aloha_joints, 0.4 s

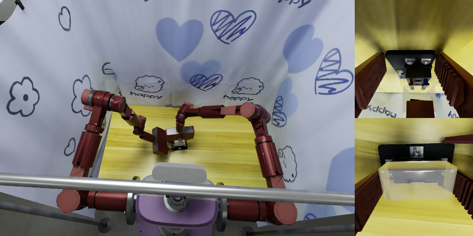R joints 8 100 135 71 -61 52 -124, 413 4 57, -1 -1 -100, -19 98 -1, 66. L joints 161 -100 -94 -95 88 37 -23, 396 50 18, 10 -63 -77, 99 17 -1, 49. Camera -119 4 1270, 50 2 -86, 7 -100 2
[2.802, -1.738, -1.635, -1.659, 1.543, 0.646, -0.400, 0.54, 0.148, 1.750, 2.357, 1.233, -1.066, 0.905, -2.161, 0.71]

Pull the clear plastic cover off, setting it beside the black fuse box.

[2.802, -1.738, -1.635, -1.659, 1.543, 0.646, -0.400, 0.09, 0.153, 1.734, 2.379, 1.232, -1.071, 0.924, -2.164, 0.27]
